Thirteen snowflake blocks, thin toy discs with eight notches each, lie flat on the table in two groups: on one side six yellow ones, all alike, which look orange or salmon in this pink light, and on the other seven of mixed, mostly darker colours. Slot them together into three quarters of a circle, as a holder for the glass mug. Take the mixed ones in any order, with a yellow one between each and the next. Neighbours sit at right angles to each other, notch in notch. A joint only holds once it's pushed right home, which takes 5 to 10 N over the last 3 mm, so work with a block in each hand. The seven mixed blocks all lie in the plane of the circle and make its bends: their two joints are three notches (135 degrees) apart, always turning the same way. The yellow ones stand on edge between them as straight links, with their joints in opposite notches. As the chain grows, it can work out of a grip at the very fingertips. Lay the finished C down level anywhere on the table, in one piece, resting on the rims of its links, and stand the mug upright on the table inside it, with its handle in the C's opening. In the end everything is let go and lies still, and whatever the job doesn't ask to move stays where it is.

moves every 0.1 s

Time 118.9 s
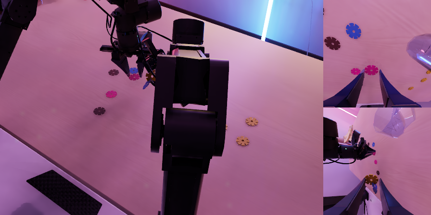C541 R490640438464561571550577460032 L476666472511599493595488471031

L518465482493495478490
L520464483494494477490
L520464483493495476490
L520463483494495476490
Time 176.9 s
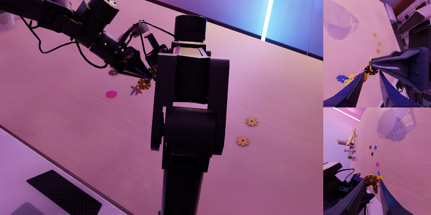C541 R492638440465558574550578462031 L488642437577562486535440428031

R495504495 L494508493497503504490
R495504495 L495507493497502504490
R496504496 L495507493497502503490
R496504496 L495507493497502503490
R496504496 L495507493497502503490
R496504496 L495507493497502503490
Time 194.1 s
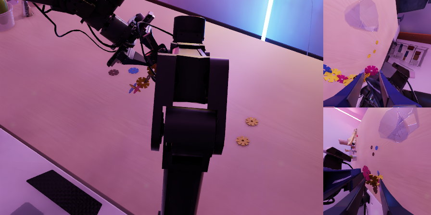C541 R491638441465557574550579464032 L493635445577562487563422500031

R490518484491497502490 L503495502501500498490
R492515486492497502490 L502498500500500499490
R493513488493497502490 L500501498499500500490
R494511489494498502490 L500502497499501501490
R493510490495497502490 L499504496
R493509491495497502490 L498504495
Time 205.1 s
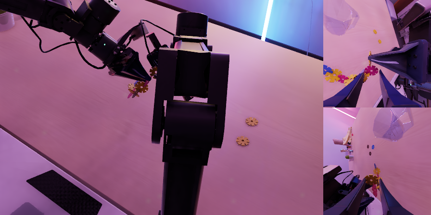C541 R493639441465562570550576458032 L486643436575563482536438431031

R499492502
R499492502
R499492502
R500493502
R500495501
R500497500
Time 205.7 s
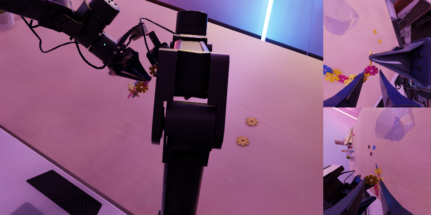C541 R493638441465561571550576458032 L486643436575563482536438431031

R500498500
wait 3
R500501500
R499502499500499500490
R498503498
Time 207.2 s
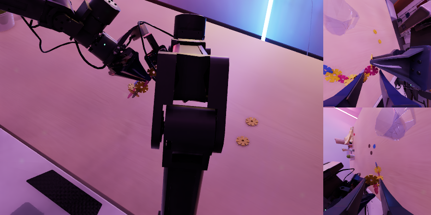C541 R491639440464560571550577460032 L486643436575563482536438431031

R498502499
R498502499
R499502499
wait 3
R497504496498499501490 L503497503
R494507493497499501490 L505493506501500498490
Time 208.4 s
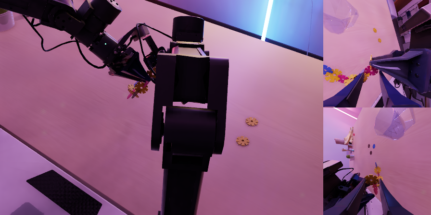C541 R491639439465560572550577460032 L486643435574564480536437431031

R491512490494497502490 L509486511504498494490
R491512490494497502490 L509486511504498494490
R491512490494497502490 L509486510504498494490
R492510491494497502490 L510485511504497493490
R493509492495497502490 L510486510504497493490
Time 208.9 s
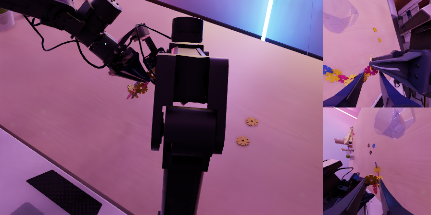C541 R491640439465561571550577459032 L486643435574565480536437431031

R493508492495497502490 L509486510504497493490
R493509492495497502490 L508487509504498494490
R493509491495497502490 L508488509504498494490
R493509491495497502490 L507489508503498495490
R492509491495497502490 L508488508503498495490
R492510491494497502490 L507489507503498495490
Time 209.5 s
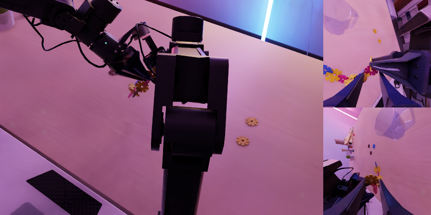C541 R491639439466560572550577460032 L487643436574564480536437431031

R492510491494497502490 L507490507503498495490
R492511490494496503490 L506490507503498495490
R491511490494496503490 L506491506503498496490
R499498500499498502490 L498503496500500500490
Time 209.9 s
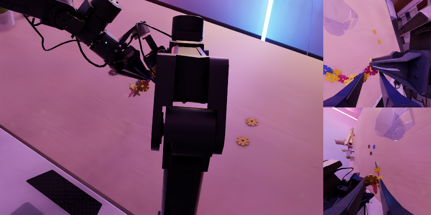C541 R491639440466560572550576460032 L487642436575563481535437431031

R507486509504500500490 L490516486498502505490
R506486509505500500490 L489517486497502506490
R505488508505501500490 L488518486496503507490
R505488508505501500490 L488517486495503507490
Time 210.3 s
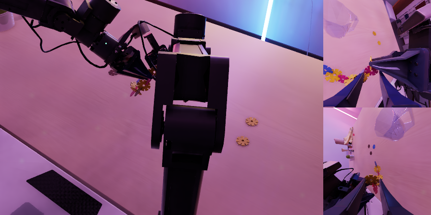C541 R492639440465561571550576459032 L488642436577562483535438430031

R505488508505501500490 L488517486495503508490
R504490507505501500490 L488516488495503507490
R502492506504501500490 L489514489495503507490
R501494504503500500490 L491512490496502506490
R500497503502500500490 L492510492497502505490
R499499501501499500490 L493508493497502504490
R498500500500499501490 L494506494497501503490
R497501499 L495506495497502503490
R496501499 L495505496497502504490
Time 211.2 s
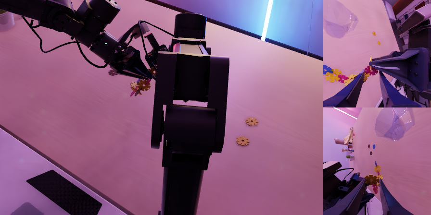C541 R492639440465561571550577459032 L488642436577562483535438430031

R497501499 L495505495498501504490
R498501498 L496505495498501503490
R498501498 L497506495498501502490
R498501498 L497505495498501502490
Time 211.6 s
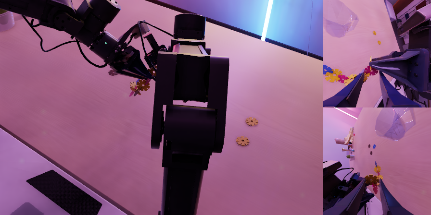C541 R492639440465560571550577460032 L487642436576563482535438430031

R498501499 L497505495498501502490
R498501499 L497505495498501502490
R498500499 L497504496
L497504497
L498503497
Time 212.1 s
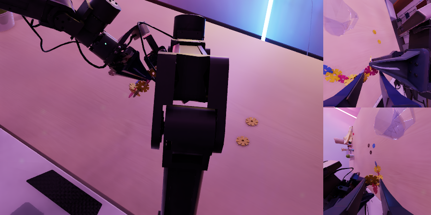C541 R491639439464561571550576459032 L487643436575563481535437431031

L499502498
L499502499
R500498501 L499502499
R500498501 L499502499
L499501499
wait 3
R500498501
L499501500500500501515
L499501500500500501515
L499501499500500501513
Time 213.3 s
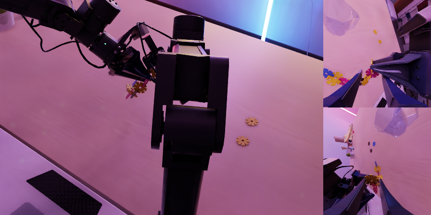C541 R490639438462561569549577459032 L487643436575564482536438431043

R505499503502502498490
R505499503502502498490
R505499503501502498490
R504499503501502498490
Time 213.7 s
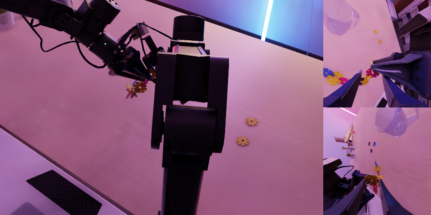C541 R490639439462561570549577460032 L487643436575564482536438431044

R504499502 L492493500
R504499502 L484487503
R504499502 L479492514500499506500
R504500502 L479503527500497512500
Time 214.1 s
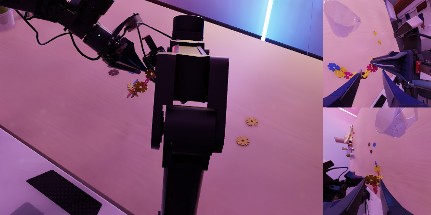C541 R490639439463561570550577460032 L483638440575564483538438431045

R503500501 L482516538501495519500
L485525543501495523500
L483531542500495526500
L481531542500495527500
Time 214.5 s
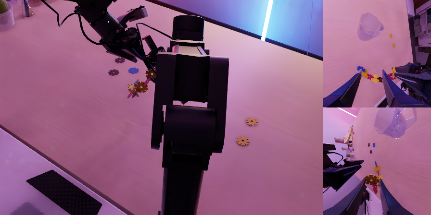C541 R490639439464561570550577460032 L481643458559580491556451433045

L481529541500495526500
L481529541500494526500
L480528541499494526500
L480527540499494527500
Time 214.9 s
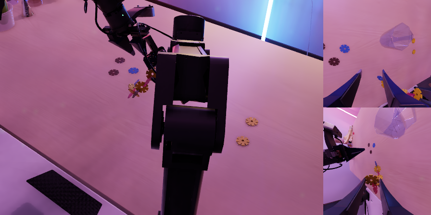C541 R491639439464561570550577459032 L479651476537593498572470438045

L479526539499494527500
L478526538499494527500
L478528533498495525500
L477531528497495524500
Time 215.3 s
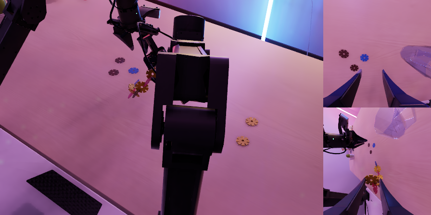C541 R491639439464561571550577459032 L478660493513599503582491443045

L480534513495497519500
L482536500494499514500
L486522493495500508500
L490509493497500505500
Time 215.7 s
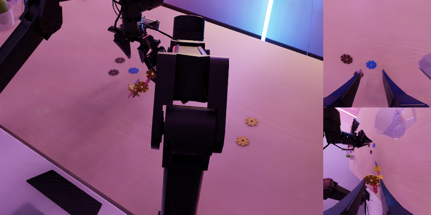C541 R491639439464561571550577460032 L475670497502600500584499445045

L491502494497500504500
L490500494497500504500
L490501493497500505500
L490502493497500505500
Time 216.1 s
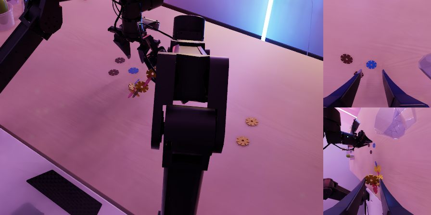C541 R491639439464561571550577460032 L474670497501600499584499445045

L491501494498500504500
L495501497
L497500498
hold
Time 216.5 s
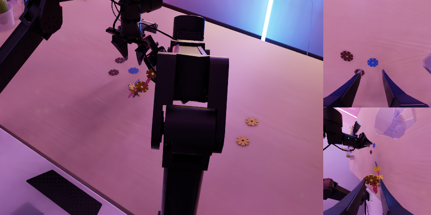C541 R491639439464561571550577460032 L472670496498600498584501445045

hold
hold
L500508500
L501518500
L501518501500501499500
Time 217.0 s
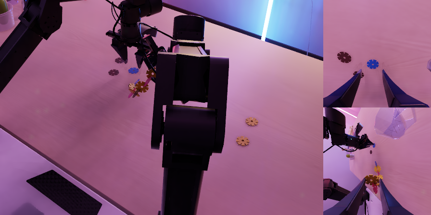C541 R491639439464561571550577460032 L472674495497600497584501445045

L502512502
L502508501
L502507501
L501508501
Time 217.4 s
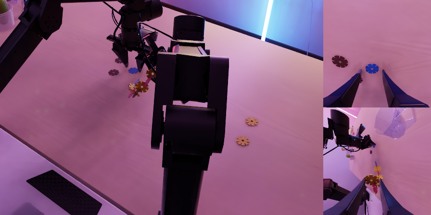C541 R491639439464561571550577460032 L472677495498600498583501445045

L501508501
L500507500
L500505500
L500504500
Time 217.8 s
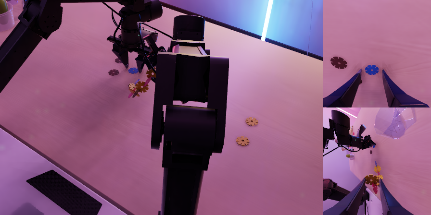C541 R491639439464561571550577460032 L472678495498600498583500445045

L500505500
L500505500499500500460
L501504500499500500460
L499504500500500501468
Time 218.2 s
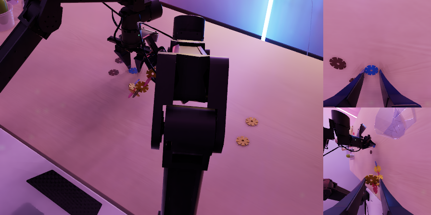C541 R491639439464561571550577460032 L473678495499600498583499445031

L499503500500500501469
L499503500500500501469
L499503500500500501469
L499491500
L499478500
L502467492498497496490
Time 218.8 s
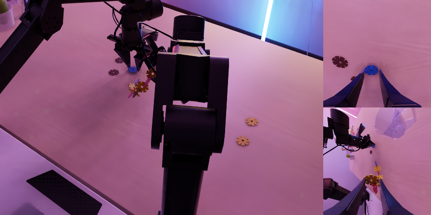C541 R491639439464561571550577460032 L472676495498600498583501445031

L507459483496494490490
L513459474493491484490
L517461470492490482490
L519464470492489480490
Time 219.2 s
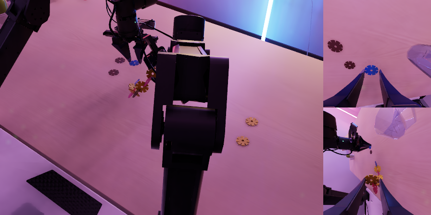C541 R491639439464561571550577460032 L475665487513599490587484454031

L519464470493489480490
L519462471493489479490
L520461471492489479490
L520462471492489479490
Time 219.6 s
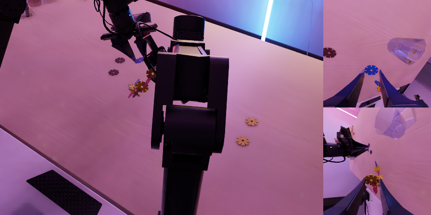C541 R491639439464561571550577460032 L480655476535592485587462468031

L520462471492489479490
L520461471492489479490
L520460471492489479490
L519460471492490480490
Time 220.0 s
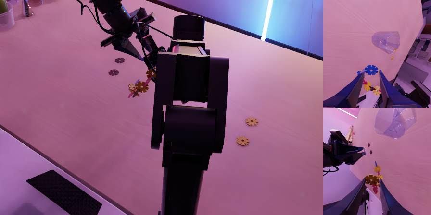C541 R491639439464561571550577460032 L485645466556581484580442484031

L519460471492491481490
L518461472494493483490
L517462472495494486490
L516468474496495488490
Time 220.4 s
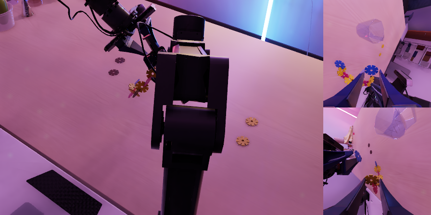C541 R491639439464561571550577460032 L491636455570570484570429496031

L515476478497496490490
L511483485498497493490
L509490490499498495490
L507494493499499496490
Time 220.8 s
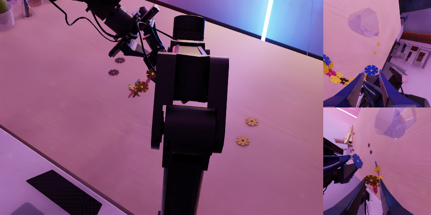C541 R491639439464561571550577460032 L494634450573567485567426500031

L507496493500500496490
L507496494500500496490
L505494496500500496490
L502494496500500497490
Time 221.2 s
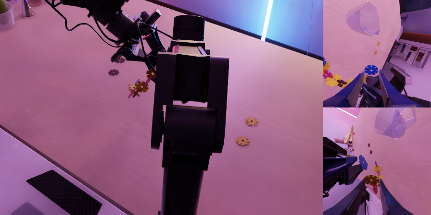C541 R491639439464561571550577460032 L495636448574566485567426501031

L500494495500500497490
L499494493500501497490
L500491494501501496490
L501488496501500496490
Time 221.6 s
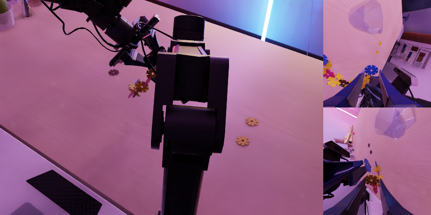C541 R491639439464561571550577460032 L494638447573567485567426501031

L502488497500500496490
L502488498500500496490
L502488498500501496490
L503487499500501496490
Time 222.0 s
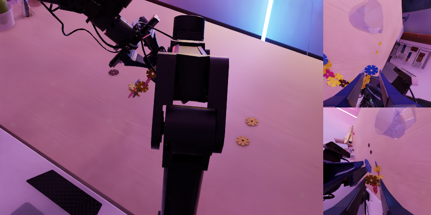C541 R491639439464561571550577460032 L494638446574566486567426501031

L503487498500501496490
L502489498500501497490
L502492499
L501496499
